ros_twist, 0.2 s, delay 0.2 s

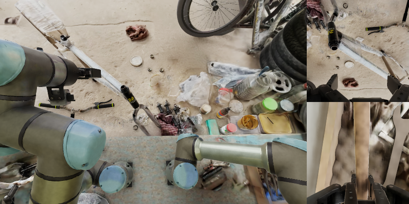R -73 -981 299, 0 0 -100, 98 21 0, 23. L 370 225 692, 49 -3 -87, 1 100 -3, 88. Camera 77 1 1135, 38 -4 -93, -4 -100 3

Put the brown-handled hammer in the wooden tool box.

right_twist: {linear: {x: 0.000, y: -0.002, z: -0.046}, angular: {x: 0.00, y: 0.00, z: 0.00}}
right_gripper: {position: 0.000}
left_twist: {linear: {x: 0.000, y: 0.000, z: 0.000}, angular: {x: 0.00, y: 0.00, z: 0.00}}
left_gripper: {position: 0.088}
